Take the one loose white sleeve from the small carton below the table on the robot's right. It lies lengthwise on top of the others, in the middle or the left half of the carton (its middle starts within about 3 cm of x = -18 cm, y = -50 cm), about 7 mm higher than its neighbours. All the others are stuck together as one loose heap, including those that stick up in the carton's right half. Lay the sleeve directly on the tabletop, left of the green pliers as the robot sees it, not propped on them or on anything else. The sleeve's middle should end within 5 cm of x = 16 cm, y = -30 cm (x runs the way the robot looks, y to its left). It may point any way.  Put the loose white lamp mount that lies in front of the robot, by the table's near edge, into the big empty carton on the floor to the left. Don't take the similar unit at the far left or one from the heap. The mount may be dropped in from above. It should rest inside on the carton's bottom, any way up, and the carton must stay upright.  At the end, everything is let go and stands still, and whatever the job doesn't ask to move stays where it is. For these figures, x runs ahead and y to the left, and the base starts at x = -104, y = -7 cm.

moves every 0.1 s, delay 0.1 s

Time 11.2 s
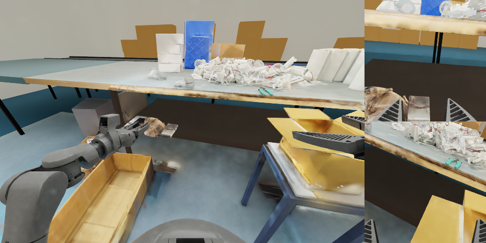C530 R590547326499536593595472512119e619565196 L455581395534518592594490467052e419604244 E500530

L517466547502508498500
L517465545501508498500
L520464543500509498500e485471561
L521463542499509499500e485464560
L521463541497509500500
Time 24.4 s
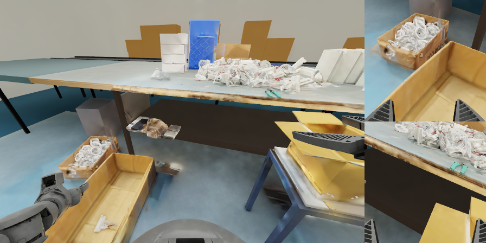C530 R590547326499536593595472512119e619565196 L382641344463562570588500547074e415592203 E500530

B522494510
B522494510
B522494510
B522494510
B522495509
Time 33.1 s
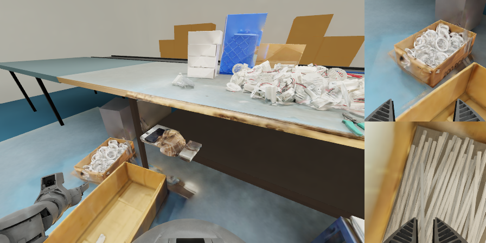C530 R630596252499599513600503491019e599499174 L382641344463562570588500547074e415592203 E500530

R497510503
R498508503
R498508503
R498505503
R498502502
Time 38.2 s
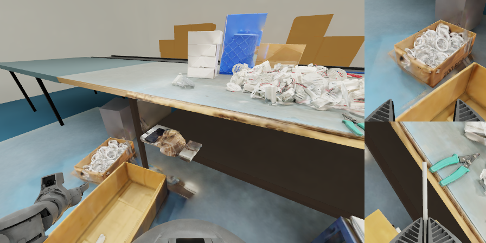C530 R623539298509578561579457544003e598502173 L382641344463562570588500547074e415592203 E500530

R485499539502482490498e531503519
R483501542502482490498
R483502542502482490498
R483506542502482490498
R483507543502483490498e533504531
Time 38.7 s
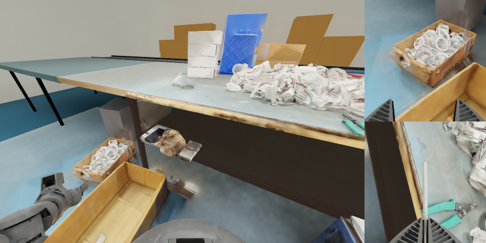C530 R617538318505574567553441561003e611503183 L382641344463562570588500547074e415592203 E500530

R482507544502483490498e534506536
R480508545502482490498
R481507544502482490498
R482508543501483490498e527508542
R484510538501485492498e526514542
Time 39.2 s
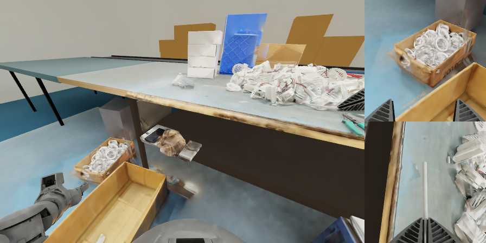C530 R610540340500571571521431569003e624504198 L382641344463562570588500547074e415592203 E500530

R483511534501487494498
R489515524500492497498
R494520517499496499498e512518521
R497522512e511524517
R496518511
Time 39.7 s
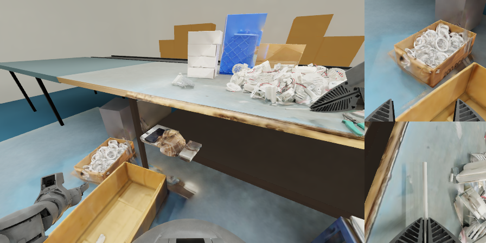C530 R607547351495571571507430571003e631509211 L382641344463562570588500547074e415592203 E500530

R498510506
R500504502e502507502
Re501506501
hold
hold
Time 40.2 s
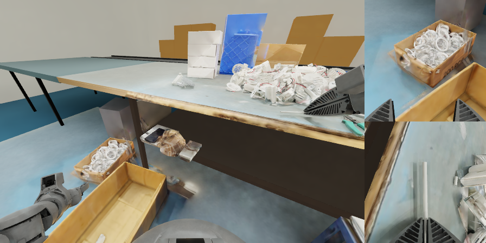C530 R606550353494570571507429570003e633514214 L382641344463562570588500547074e415592203 E500530

hold
hold
hold
hold
R500500500500500500516
R500500500500500500516
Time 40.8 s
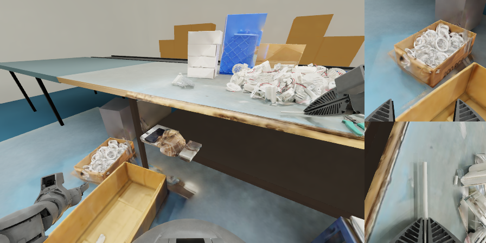C530 R606551353495570571508430571004e633514214 L382641344463562570588500547074e415592203 E500530

R500500500500500500514
hold
hold
hold
hold
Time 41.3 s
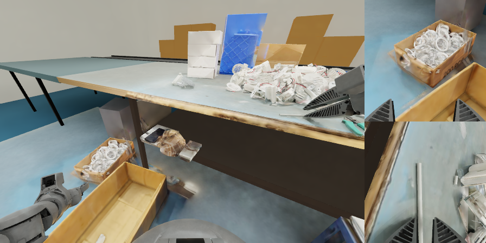C530 R606551353495570571508430571017e633514212 L382641344463562570588500547074e415592203 E500530

R501485487
R502470474
R502464461e492507472
R503467453e487510463
R502468450
R503469448
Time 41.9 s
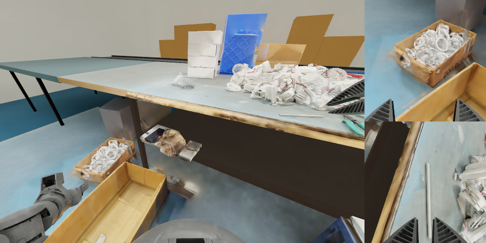C530 R607538333495571570508431571017e629516202 L382641344463562570588500547074e415592203 E500530

R502481468e483502469
R501491490e490497484
R500498499
R498499500
R498499500
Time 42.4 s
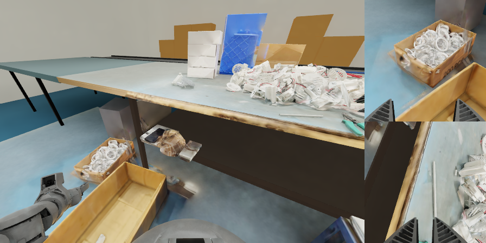C530 R608533325495570571508430571017e624517193 L382641344463562570588500547074e415592203 E500530

R498499501
hold
hold
hold
hold
